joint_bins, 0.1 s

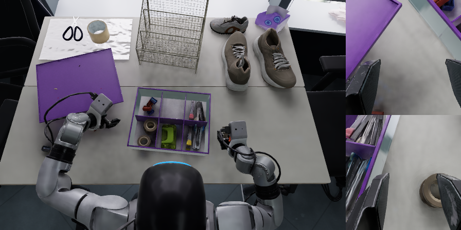R joints -13 -45 -16 -36 90 70 -41, 285 -186 80, 76 15 -63, 14 -99 -8, 43. L joints -41 72 -20 2 -46 49 -38, 342 219 85, 52 -41 -75, -64 -77 -3, 60. Camera -2 7 851, 41 -1 -91, 1 -100 1

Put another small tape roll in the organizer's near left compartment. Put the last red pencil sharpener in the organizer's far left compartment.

126 120 127 136 129 134 136 141 137 132 130 139 129 112 117 192
